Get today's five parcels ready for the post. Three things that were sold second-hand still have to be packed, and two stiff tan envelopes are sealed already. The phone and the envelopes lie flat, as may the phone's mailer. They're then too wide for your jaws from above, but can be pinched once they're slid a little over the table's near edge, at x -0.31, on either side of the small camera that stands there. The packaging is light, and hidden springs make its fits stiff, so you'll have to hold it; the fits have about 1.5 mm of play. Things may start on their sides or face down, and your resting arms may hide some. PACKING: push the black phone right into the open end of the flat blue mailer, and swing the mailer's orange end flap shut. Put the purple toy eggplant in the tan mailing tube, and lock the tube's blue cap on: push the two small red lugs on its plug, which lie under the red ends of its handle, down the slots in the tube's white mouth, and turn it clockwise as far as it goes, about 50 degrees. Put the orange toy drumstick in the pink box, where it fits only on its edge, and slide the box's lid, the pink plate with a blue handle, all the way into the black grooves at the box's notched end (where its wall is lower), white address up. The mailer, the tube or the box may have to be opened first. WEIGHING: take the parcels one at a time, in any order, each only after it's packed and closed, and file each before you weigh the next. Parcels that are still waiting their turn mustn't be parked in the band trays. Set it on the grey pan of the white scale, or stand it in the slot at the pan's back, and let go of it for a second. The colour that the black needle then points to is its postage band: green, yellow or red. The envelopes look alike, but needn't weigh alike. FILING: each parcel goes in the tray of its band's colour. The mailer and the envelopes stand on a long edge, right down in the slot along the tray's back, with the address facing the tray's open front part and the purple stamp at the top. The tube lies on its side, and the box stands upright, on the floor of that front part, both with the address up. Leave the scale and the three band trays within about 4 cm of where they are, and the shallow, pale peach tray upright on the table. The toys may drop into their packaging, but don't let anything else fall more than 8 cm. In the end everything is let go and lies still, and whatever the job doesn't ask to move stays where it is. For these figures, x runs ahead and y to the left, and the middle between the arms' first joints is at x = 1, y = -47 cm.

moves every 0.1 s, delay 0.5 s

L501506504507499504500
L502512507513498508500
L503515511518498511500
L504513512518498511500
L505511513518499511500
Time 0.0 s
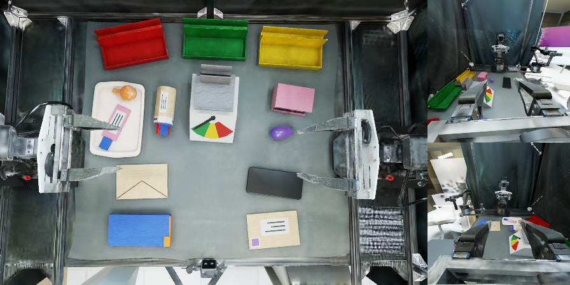C586 R538602254400497499499500600066 L460607256600500501501491400066

L505511513518499512500
L505511513518500512500
L505511513518501513500
L505511513518501513500
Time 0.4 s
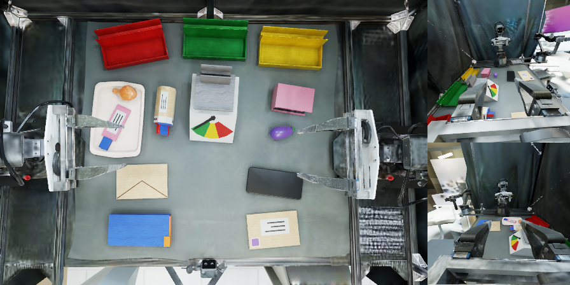C586 R538603254400497499499500600066 L460612257599510503502506400066

L505510514517502513500
L505510514515503513500
L504510514514503513500
L504510513512503513500
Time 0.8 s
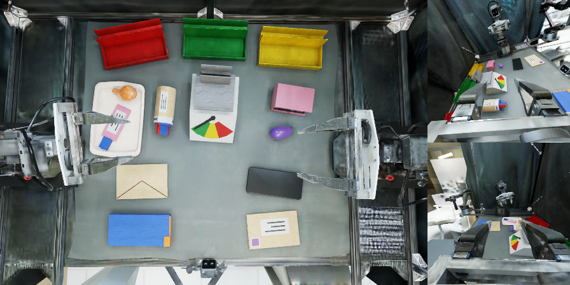C586 R538603254400497499499500600066 L461619261596526506499529404066

L505510512512504514500
L505509513512505514500
L505511513512505514500
L505510513511505514500
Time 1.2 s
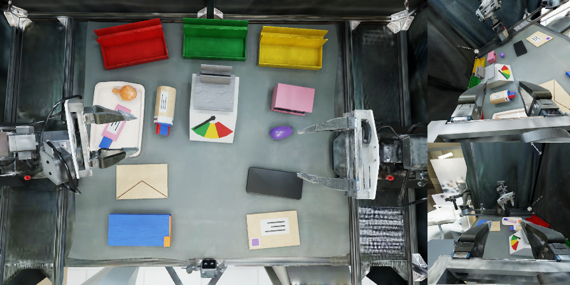C586 R538603254400497499499500600066 L462625265591541510487549414066

L505509513511506514500
L505509513511507515500
L504509514511507515500
L505509513510508515500
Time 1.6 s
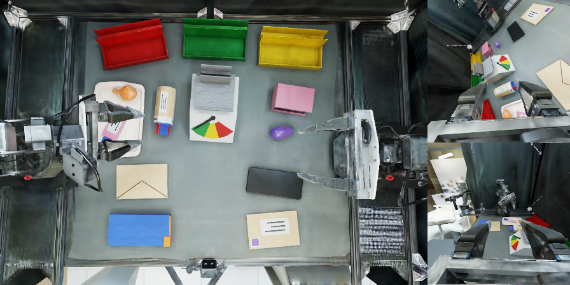C586 R538602254400497499499500600066 L463631268582556512471559424066

L505509513510509514500
L504510513509509515500
L504510513508509515500
L504510513508510515500
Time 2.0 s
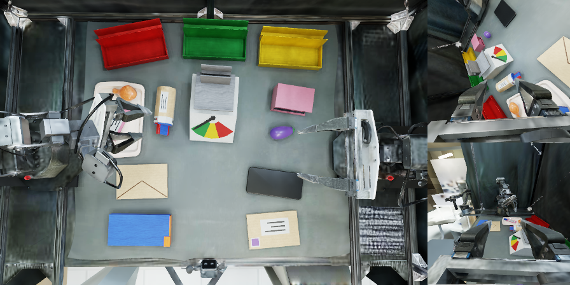C586 R538602254400497499499500600066 L463637272570570513451561437066

L505509514507510514500
L505509514506511515500
L504509513506511515500
L504509513505511515500
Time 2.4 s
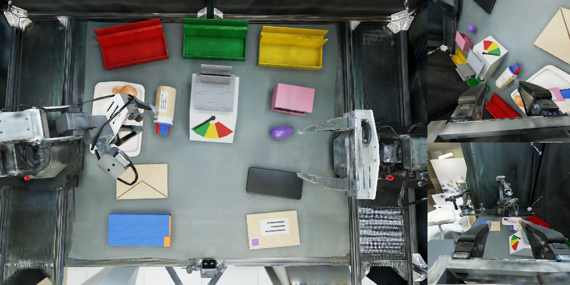C586 R538602254400497499499500600066 L464643275556582514432555452066

L505510513505512515500
L504509514504512515500
L504510514503512515500
L504508514503511513500
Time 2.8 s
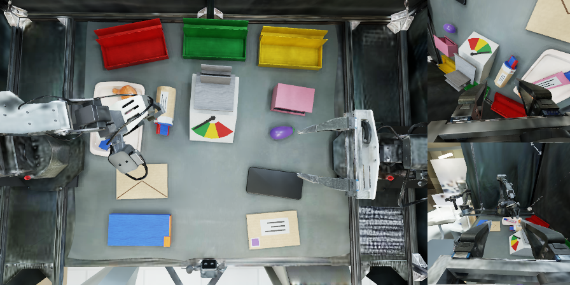C586 R538602254400497499499500600066 L465648279540590514415543469066

L504506512502509511500
L503504510501507509500
L503500507501504505500
L503499507501503504500
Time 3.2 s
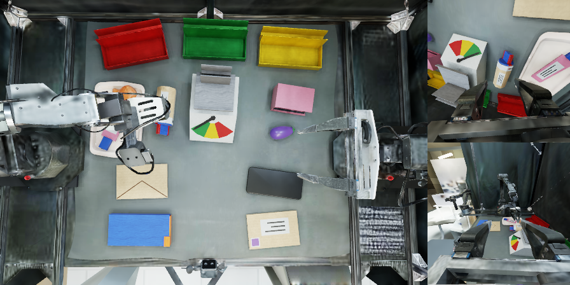C586 R538602254400497499499500600066 L465654282523596514404525486066

L503499508501505504500
L502500507500505505500
L503499508500505505500
L503499508500504504500
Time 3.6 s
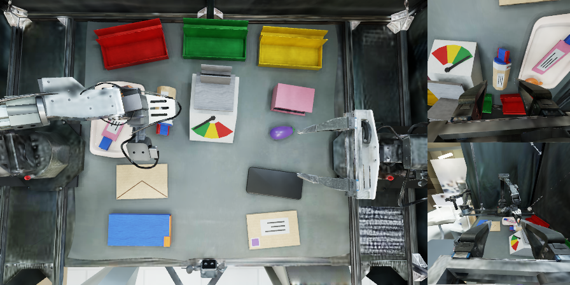C586 R538602254400497499499500600066 L466658285510599513401510499066

L503496506
L502494505
L502493504
L502493504
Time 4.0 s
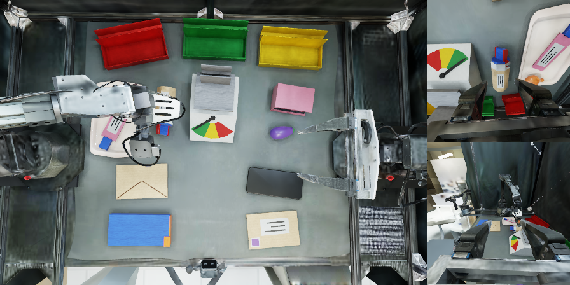C586 R538603254400497499499500600066 L466661286503599513400503505066

L502493504
L502494503
L501495503
L501495502
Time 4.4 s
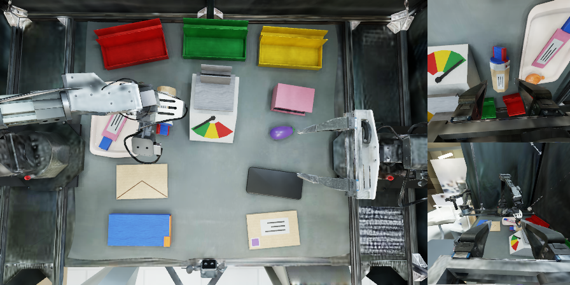C586 R538603254400497499499500600066 L466662287500599512400499509066

L501495501
L501496500
L501497500
hold
hold
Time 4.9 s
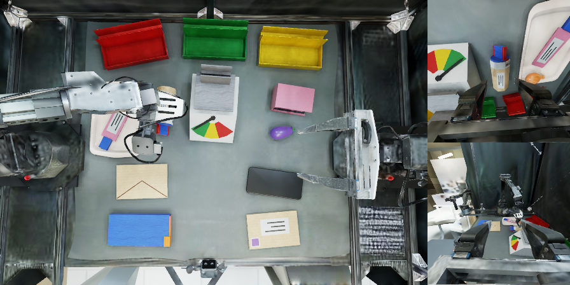C586 R538603254400497499499500600066 L467661288500599513400499508066

hold
hold
hold
L500511503501500500500
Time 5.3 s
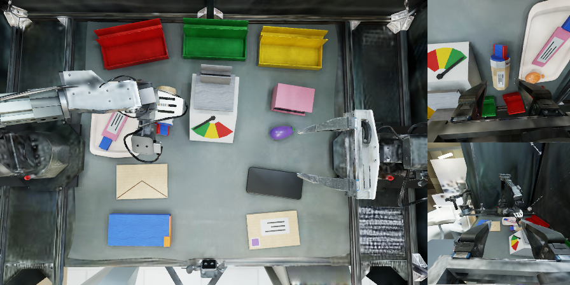C586 R538603254400497499499500600066 L467660288501599513400500508066

L500519505502501500500
L498521504
L496523502
L495524501
L494524501
L493519501
L493517500
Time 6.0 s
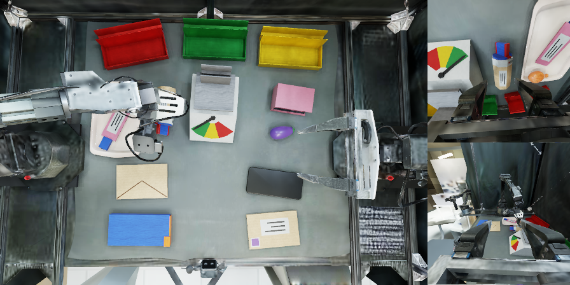C586 R538603254400497499499500600066 L468662289503599515400502509066

L494516501
L494518500
L493519500499499503500
L492518500499499503500
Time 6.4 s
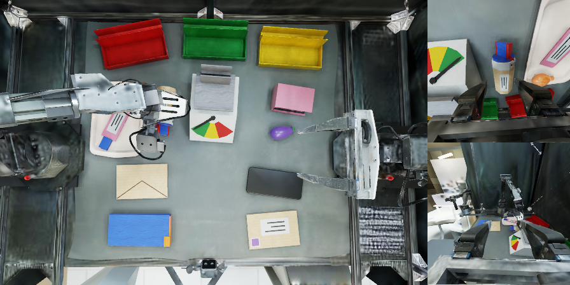C586 R538603254400497499499500600066 L469666290504599515401502510066

L494516499
L493514498
L493511499
L493509499
